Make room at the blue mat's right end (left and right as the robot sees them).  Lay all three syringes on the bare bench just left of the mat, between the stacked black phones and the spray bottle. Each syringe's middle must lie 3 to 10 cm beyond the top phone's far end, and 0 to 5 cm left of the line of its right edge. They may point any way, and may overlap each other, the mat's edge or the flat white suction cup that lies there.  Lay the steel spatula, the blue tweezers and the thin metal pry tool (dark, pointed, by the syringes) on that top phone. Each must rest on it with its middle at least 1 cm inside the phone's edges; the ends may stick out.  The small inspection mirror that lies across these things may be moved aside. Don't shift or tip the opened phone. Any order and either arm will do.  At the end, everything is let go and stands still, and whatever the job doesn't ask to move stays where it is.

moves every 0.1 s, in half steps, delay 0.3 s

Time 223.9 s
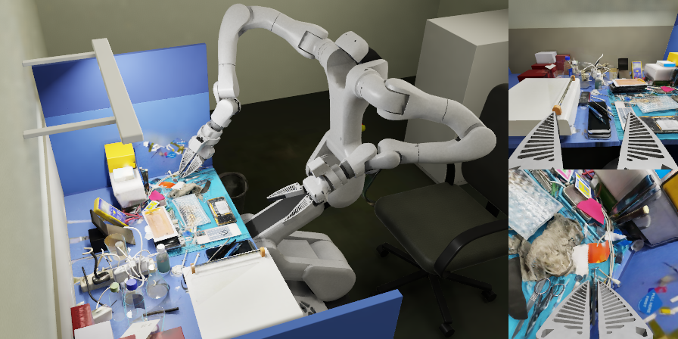C535 R427804682445583492423453544011e484673746 L517770581414539468466501594119e671710594

R498500499500502500500
R497502501500506500500
R496502499499506502500
R500506500
R501506498
R501506498
R501508498
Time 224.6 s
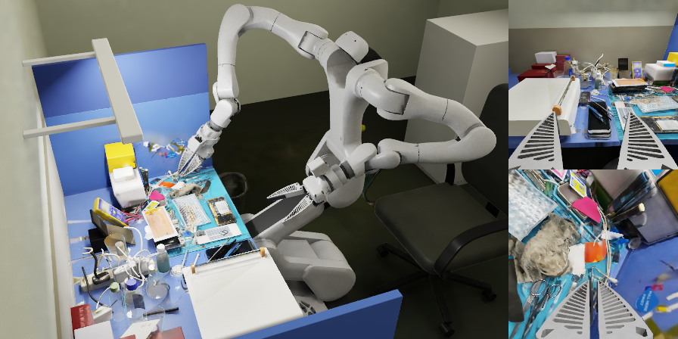C535 R426804683444583494425453546011e484673746 L517770581414539468466501594119e671710594

R501508498
R501508498e497498490
R501510498e497498490
R500506500
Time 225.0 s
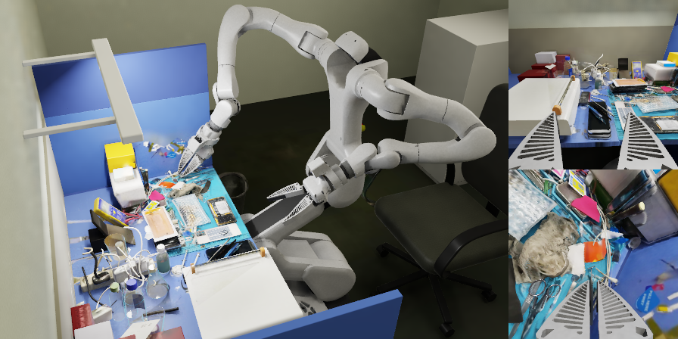C535 R426804683444583494425453547011e483674746 L517770581414539468466501594119e671710594

hold
R502504501
R502504501
R502504501
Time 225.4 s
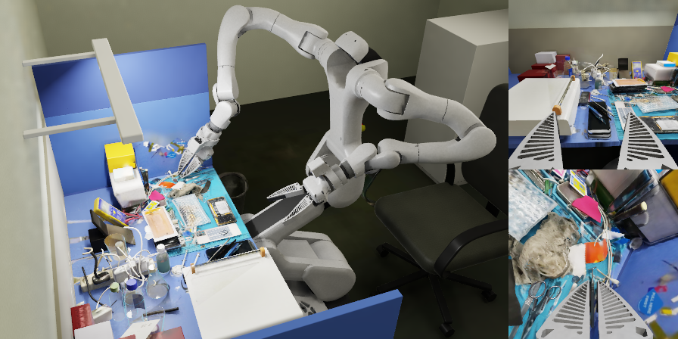C535 R426805682444583494425453546011e483673745 L517770581414539468466501594119e671710594

R501504503
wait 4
R501504503
R499504502
hold
hold
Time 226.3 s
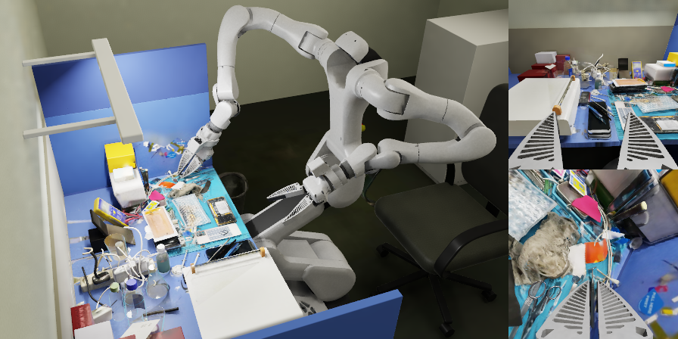C535 R426805683444583494425453547011e483673745 L517770581414539468466501594119e671710594

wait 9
R500502500
hold
hold
hold
hold
R500500500500500500489
R500500500500500500489
R500500500500500500495
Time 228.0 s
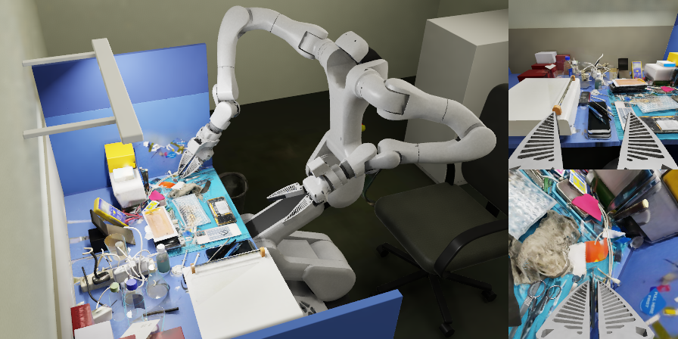C535 R426806683444583494425453547011e483674745 L517770581414539468466501594119e671710594

R500500500500500500495
R500500500500500500495
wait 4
R503482497
R508464496
R529446502
R548436508
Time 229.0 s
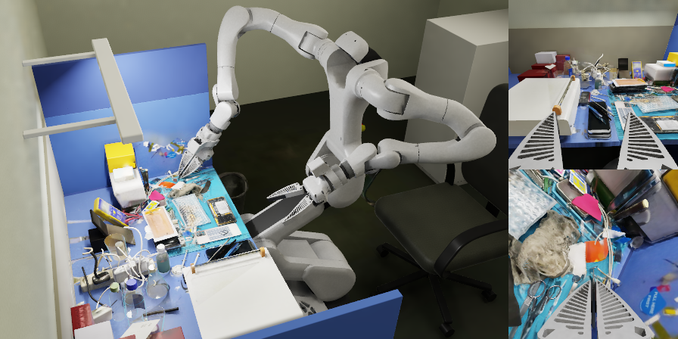C535 R426806683444583494425453547005e483673745 L517770581414539468466501594119e671710594

R560436512
R559434514
R533458510
R507480505e506480500
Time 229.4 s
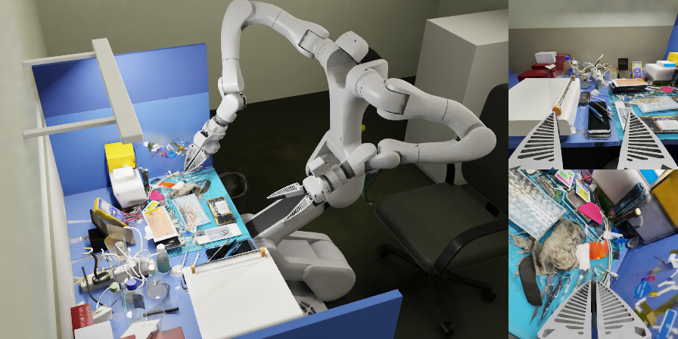C535 R434797683445583494425454547005e486668748 L517770581414539468466501594119e671710594

R496494505e502488494
R497492497
R498494499
R498494499
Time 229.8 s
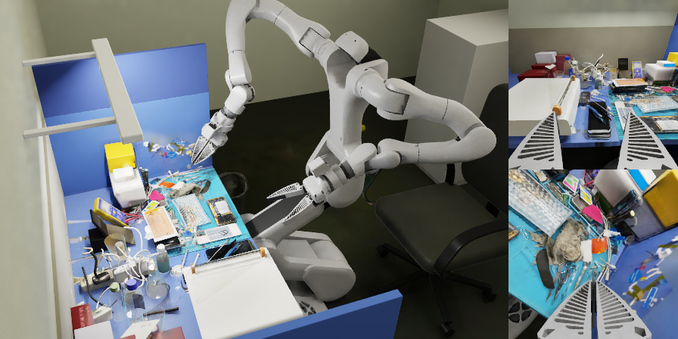C535 R440791685445583494425453547005e488663751 L517770581414539468466501594119e671710594

hold
hold
hold
hold
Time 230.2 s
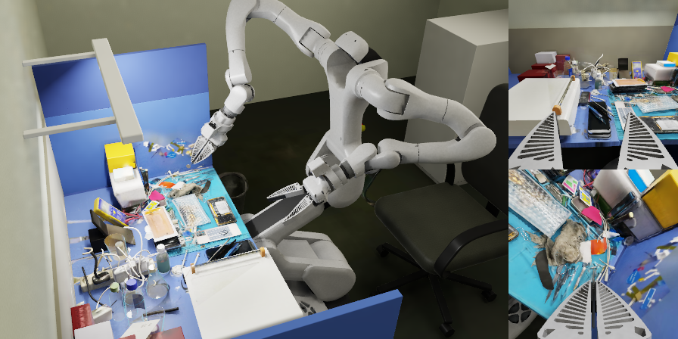C535 R439791685444583494425453547005e488662751 L517770581414539468466501594119e671710594

R505504493499498497495e500500500
R514510473496488494495e500502504
R527518452493474489495e504502512
R544524446491466484495e506504517
R556526453492462482495e509504522
R563524464496462483495e509504522
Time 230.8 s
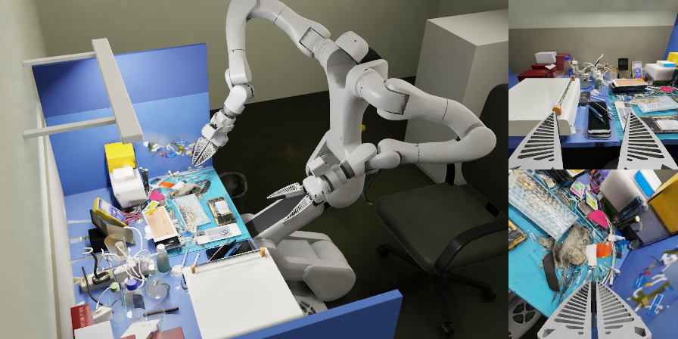C535 R442792680448584488421457543005e489662751 L517770581414539468466501594119e671710594

R562522478498464482495e507506520
R552520492501470485495e508504518
R530512500501482492495e505504510
R511506504501494498495e502502505
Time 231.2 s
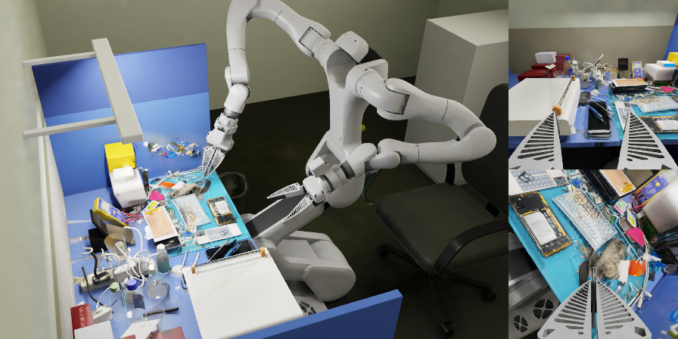C535 R454797670464589471407469521005e490663755 L517770581414539468466501594119e671710594

R500502504
hold
hold
hold
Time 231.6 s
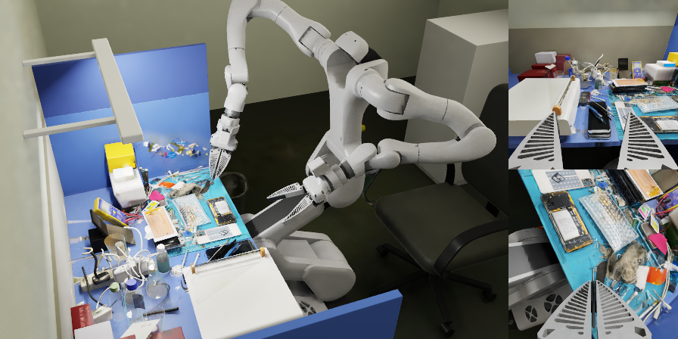C535 R460799669472591468404474511005e491663757 L517770581414539468466501594119e671710594

hold
R499512502
R500524500
R504534500
R504534500e490538503
R505524498e495534509
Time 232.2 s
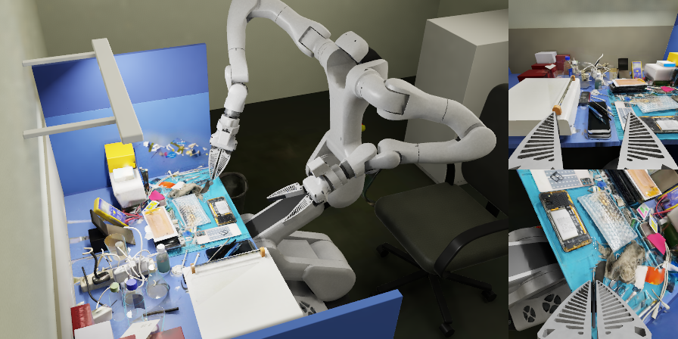C535 R459800670471590468404473511005e490664757 L517770581414539468466501594119e671710594

R504516501
R503508499501500498514
R501502496501500498507
R505496498501500498505
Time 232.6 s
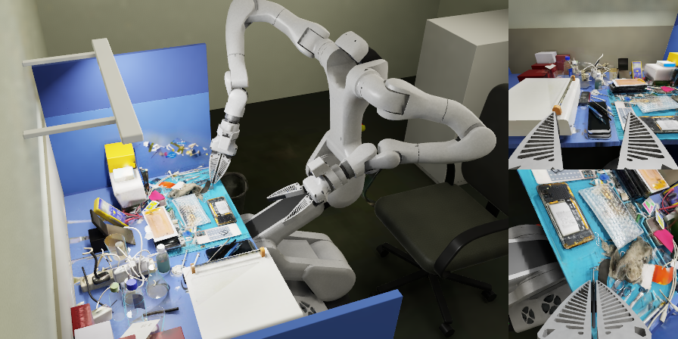C535 R459805670472590468404474511005e489669757 L517770581414539468466501594119e671710594

R507492498e504510512
R515454495e515490523
R525422497
R514438492
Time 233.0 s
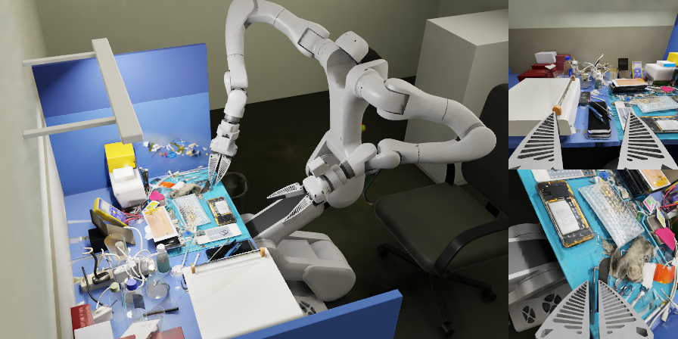C535 R459805670472591469404474511012e489669758 L517770581414539468466501594119e671710594

R499470491
R500494496
R501498496
R501498496
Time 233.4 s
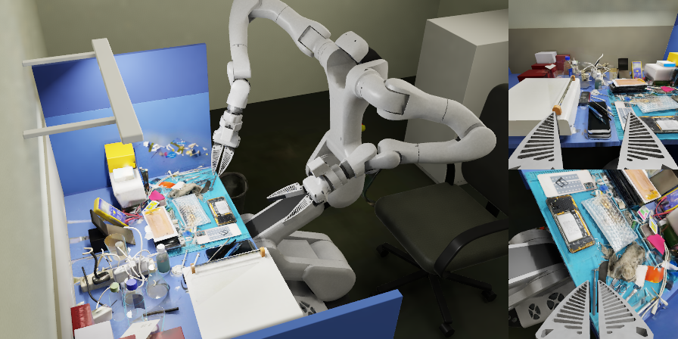C535 R462795670472591469404474511012e492666761 L517770581414539468466501594119e671710594

R501498496
hold
hold
R502500494498502499500e500502500
R502498484492506499500e500502500
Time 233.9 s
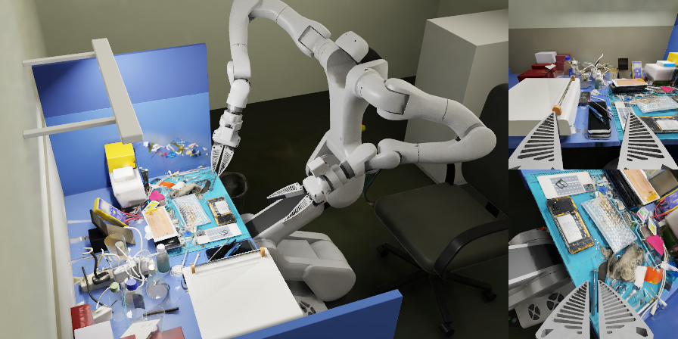C535 R462795669472591469404474511012e492666761 L517770581414539468466501594119e671710594

R501498468484516498500e498506499
R498498461479526494500e496508499
R490496458477532493500e495510496
R475496465474542495500e493512495
R460498481475552497500e493514495
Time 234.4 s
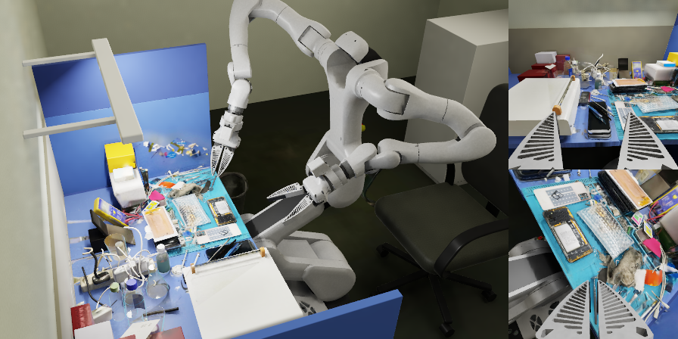C535 R462793665471589464405477520012e492666761 L517770581414539468466501594119e671710594

R447502504477558498500e493514495
R439508531482562497500e494514498
R433512558486566497500e494514498
R437518583492566499500e494514498
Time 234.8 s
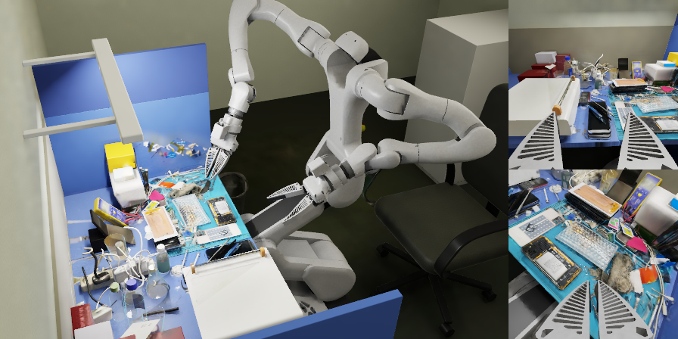C535 R455791659460583460416485553012e491668760 L517770581414539468466501594119e671710594

R446522599497562501500e495512496
R461524605500558500500e495512496
R475522600503548499500e496510499
R486518582504536500500e498508499
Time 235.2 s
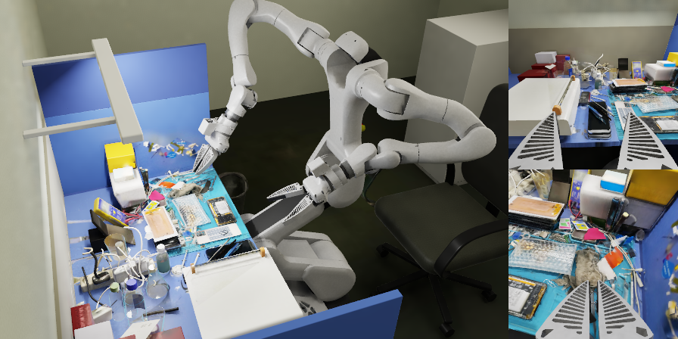C535 R442793671445580475449492585012e490671760 L517770581414539468466501594119e671710594

R495512554504522500500e498506499
R501510526503510499500e498502499
R502506511
R502504507
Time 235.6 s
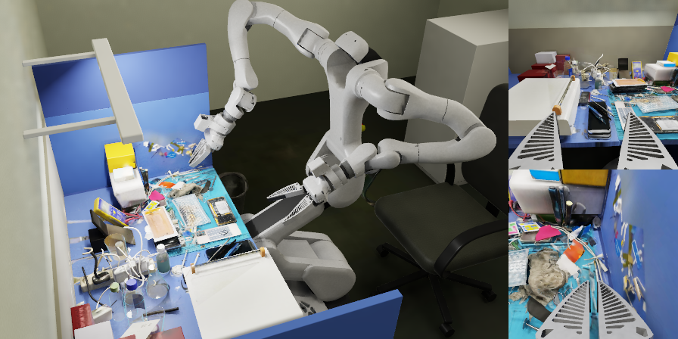C535 R437796688440580493476491597012e490672759 L517770581414539468466501594119e671710594

R502504507
R500504506
R500504506
R502504507
R500504504
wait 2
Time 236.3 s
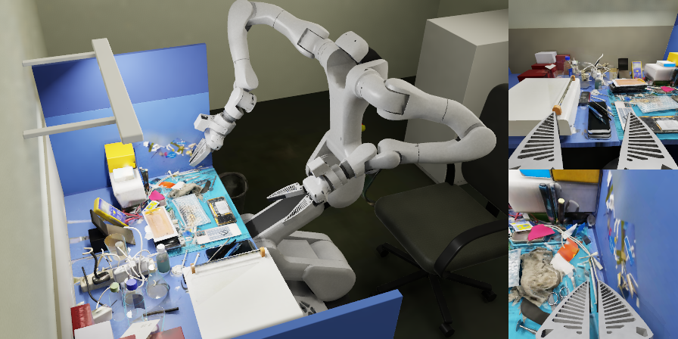C535 R437796690441580495479490597012e490672759 L517770581414539468466501594119e671710594

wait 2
R499506502
R499514502
R499518502
R501516503
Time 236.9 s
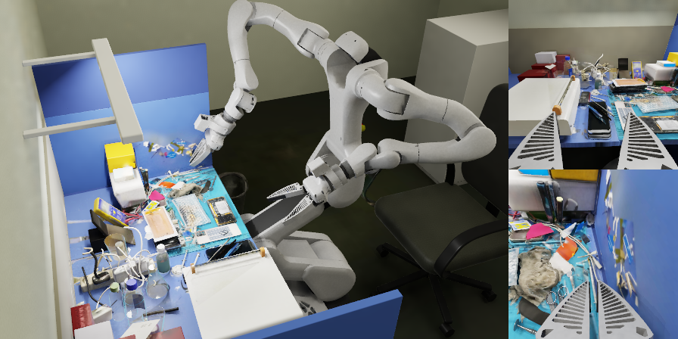C535 R437797691441580496479490597012e489673759 L517770581414539468466501594119e671710594

R500514500e492496486
R500514500e493494485
R500512500
R502512501
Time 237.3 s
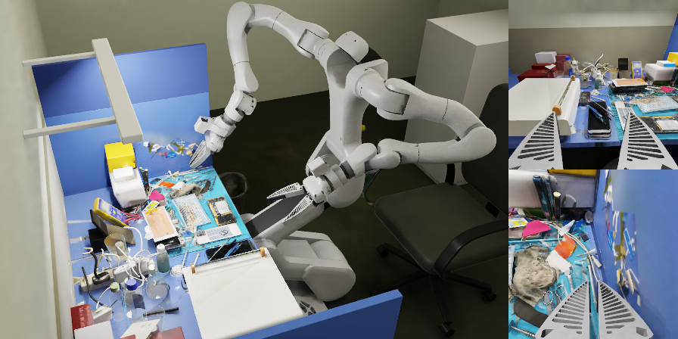C535 R437800691441580496480490597012e489674758 L517770581414539468466501594119e671710594

R502508501
R500508500
R499508497
R500508500
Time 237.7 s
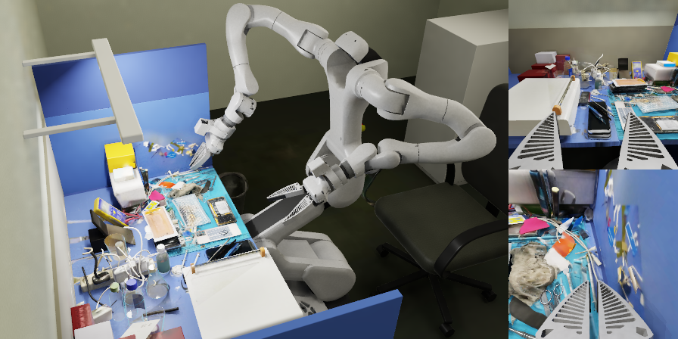C535 R437802692441580496480490597012e488674756 L517770581414539468466501594119e671710594

R501506498e495494490
R501506498e494494487
R499504497
R498504499
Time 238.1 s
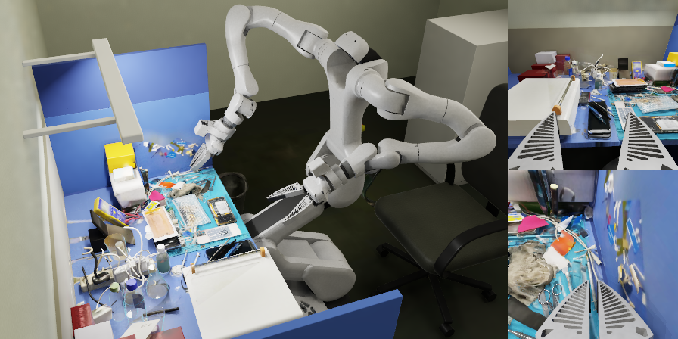C535 R437803692441580496480490597012e487675756 L517770581414539468466501594119e671710594

R502506501
R502506501
R500506500
R500506500
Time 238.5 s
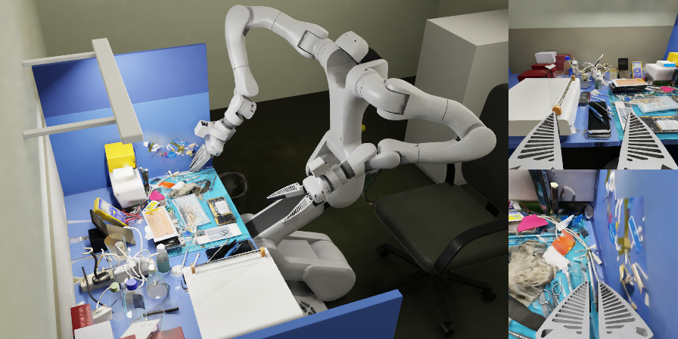C535 R436804692441580496479490597012e487674754 L517770581414539468466501594119e671710594

R501506498
R501506498
R501504498
R501504496
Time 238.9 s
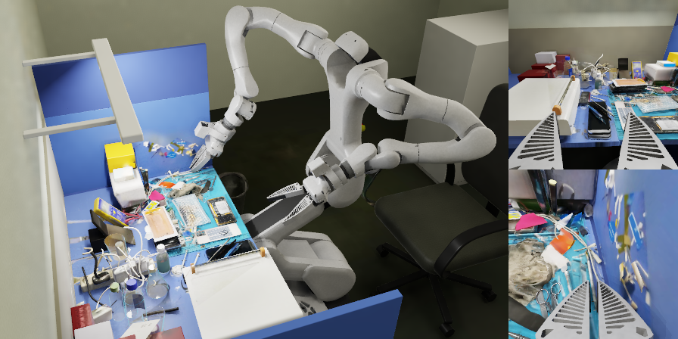C535 R436805692441580496480490597012e487675754 L517770581414539468466501594119e671710594

R501504498
hold
hold
hold
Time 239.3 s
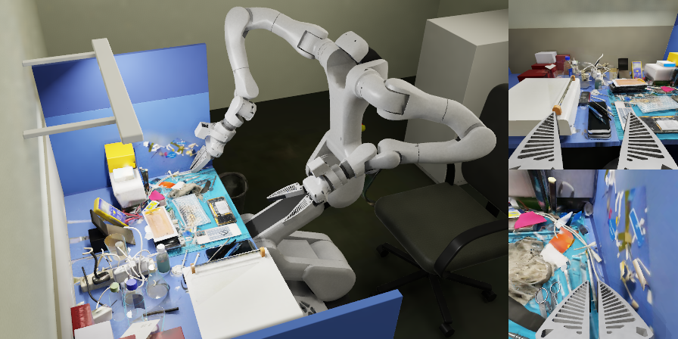C535 R437806692441580496480490597012e486675754 L517770581414539468466501594119e671710594

hold
hold
R500502500
R500504500
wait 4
R499500497500500500488
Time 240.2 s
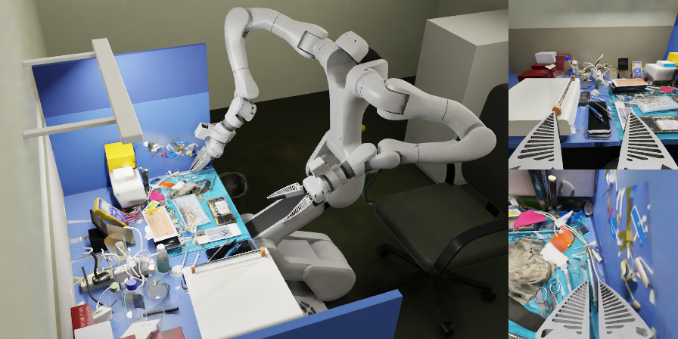C535 R437807692441580496479490597012e486676754 L517770581414539468466501594119e671710594

R498500499500500500488
hold
hold
hold
hold
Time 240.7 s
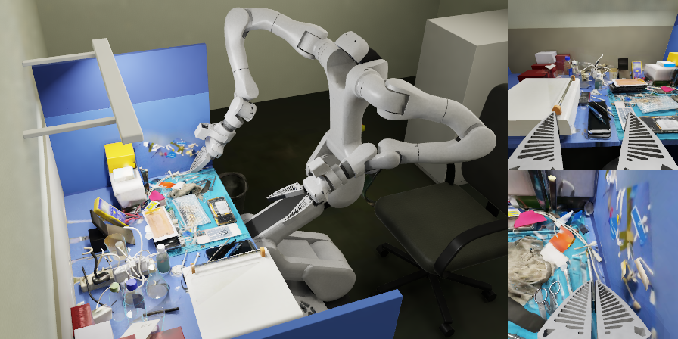C535 R436807692441580496479490597005e486676754 L517770581414539468466501594119e671710594

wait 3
R506496502
R509492504
R507474503
R499458502
R501444492506500502496
R504436484509500504496
R504430467511498504496
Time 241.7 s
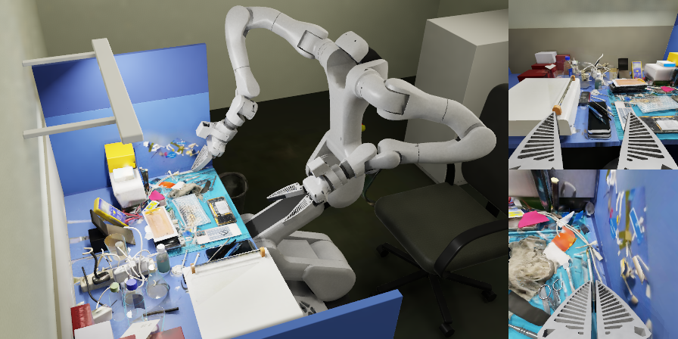C535 R438804692441581495479491597005e487674754 L517770581414539468466501594119e671710594

R505432470511500504496e494434436
R503456482507498503496e497448450
R491474484502496505496
R496492494
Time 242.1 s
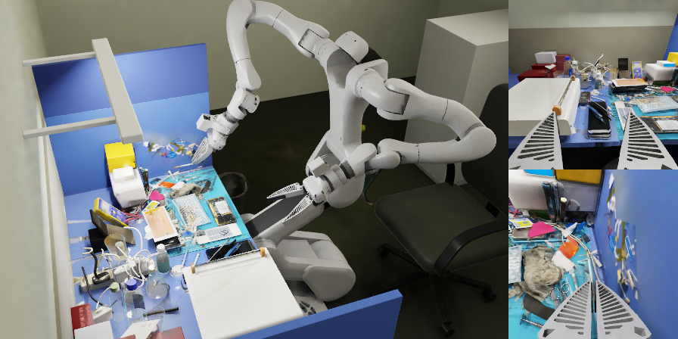C535 R440793689441581501481484597005e487667751 L517770581414539468466501594119e671710594

R499496497
R498496499
R498496499
R498496499
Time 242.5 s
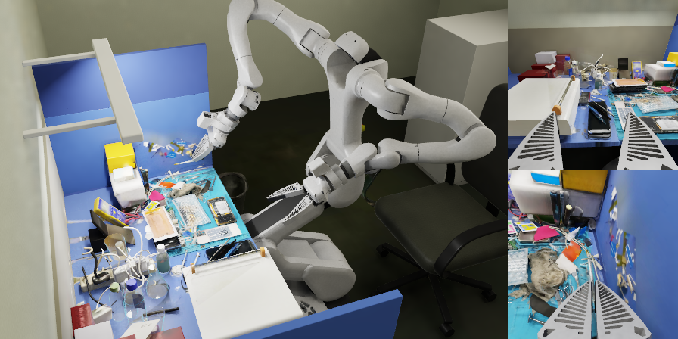C535 R440789687440580502480482596004e487662746 L517770581414539468466501594119e671710594

R498496499
R498496499
R498498499
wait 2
R497500486499496502496e497502497
R490502452497486501496e494510487
R485506404495474502496e486520475
R486512360495460502496e481532461
R495516325496450505496e477542448
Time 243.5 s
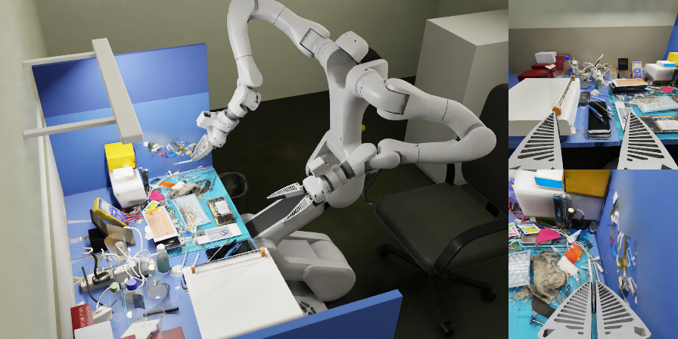C535 R439788685438579500478482596004e486662745 L517770581414539468466501594119e671710594

R509518300496442505496e474554439
R528520284496438505496e477564431
R544518281498438506496e481574426
R557518286500438506496e487582422
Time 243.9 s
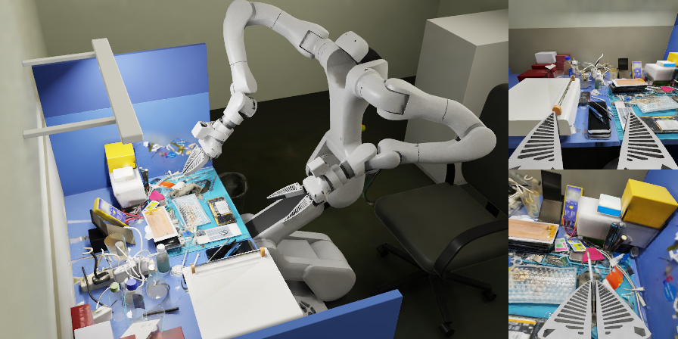C535 R435787652438575477451485586004e483668737 L517770581414539468466501594119e671710594

R562520306502442507496e494588421
R560524328504450508496e502594420
R553528353506460507496e512596421
R542536383509468504496e519596426
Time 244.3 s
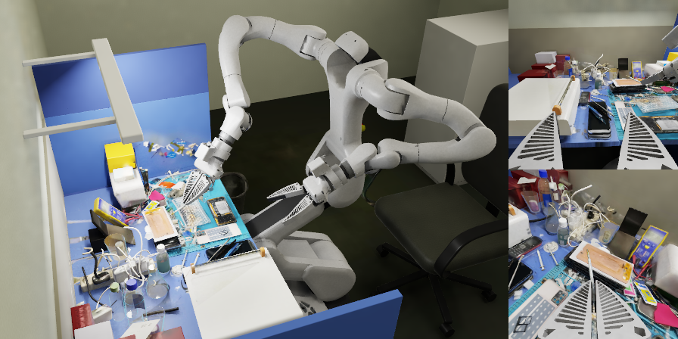C535 R441784605449569449420483557004e480681722 L517770581414539468466501594119e671710594

R527544416513478500496e527592433
R513556449514486497496e533586440
R507566475515494493496e535578447
R503572499519500490496e537570454
